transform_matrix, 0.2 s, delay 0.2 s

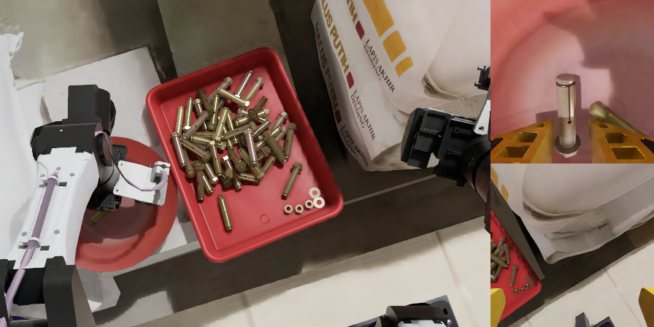R 213 -307 324, 46 -26 -85, -51 -86 -1, 94. L 363 142 20, 1 5 -100, -92 40 1, 23. Camera 105 -10 954, 24 -7 -97, -30 -96 0
right matrix: 0.729 -0.508 0.459 0.213 -0.435 -0.861 -0.263 -0.307 0.529 -0.007 -0.849 0.324; gripper: 0.094
left matrix: -0.403 -0.915 0.014 0.363 -0.914 0.403 0.050 0.142 -0.051 0.007 -0.999 0.020; gripper: 0.023

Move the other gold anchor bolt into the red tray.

right matrix: 0.729 -0.508 0.459 0.213 -0.435 -0.861 -0.264 -0.307 0.529 -0.007 -0.848 0.324
left matrix: -0.064 -0.996 0.062 0.356 -0.998 0.065 0.005 0.148 -0.009 -0.062 -0.998 0.069; gripper: 0.034
